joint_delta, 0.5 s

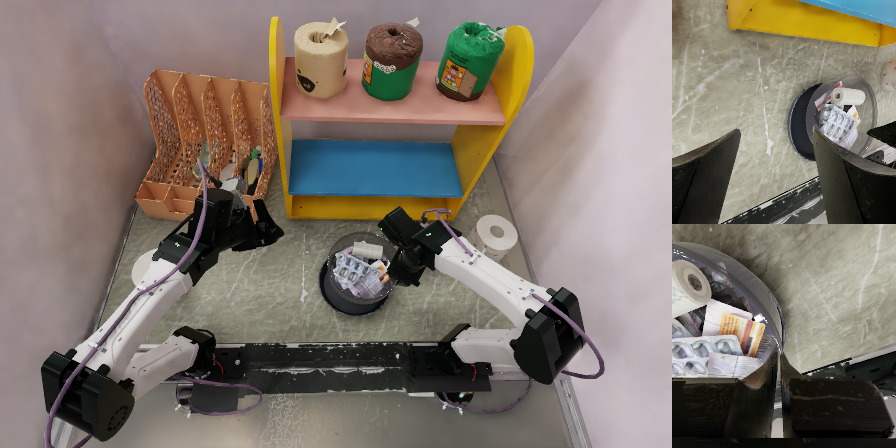R joints 37 73 54 -62 12 68, 178 -173 105, 27 -6 -96, -51 -85 -8, 2. L joints -24 56 48 -28 9 -34, 257 145 195, 67 -44 -59, -11 -85 51, 68. Camera -175 24 944, 52 -5 -85, -2 -100 4

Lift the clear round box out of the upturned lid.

R248490512522437232498 L500500500500500500499
